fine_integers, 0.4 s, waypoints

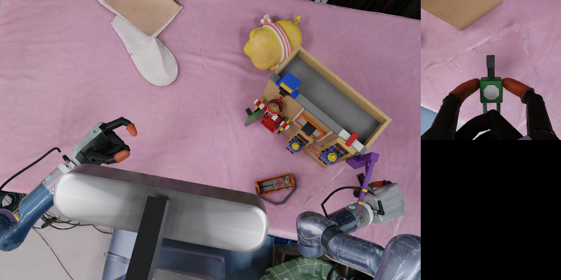R 372 -424 85, 17 11 -98, 46 -89 -1, 29, tips 28 103 115, 23 127 139, 4 69 73, -14 77 67, -32 79 67. L 334 159 311, 9 -91 42, 95 -4 -30, 36, tips -17 92 121, -3 124 150, 7 71 81, 25 77 72, 45 80 77. Camera 228 -36 1111, 18 4 -98, 20 -98 0
37174,-42407,8538,-29770,-7286,-2977,2933,2828,10300,11532,2260,12722,13914,365,6889,7333,-1360,7743,6749,-3249,7942,6741,33448,15908,31137,6998,10904,-15846,3648,-1734,9167,12109,-265,12362,14978,704,7141,8072,2472,7682,7156,4512,7966,7710

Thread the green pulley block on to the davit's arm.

35560,-43937,13282,-28686,-11771,-1588,0,2828,10295,11542,2260,12675,13904,365,6889,7333,-1360,7743,6749,-3248,7945,6726,33454,15896,31128,6996,10901,-15846,4049,-1736,9196,12070,-262,12303,14963,704,7141,8072,2474,7678,7166,4512,7966,7708
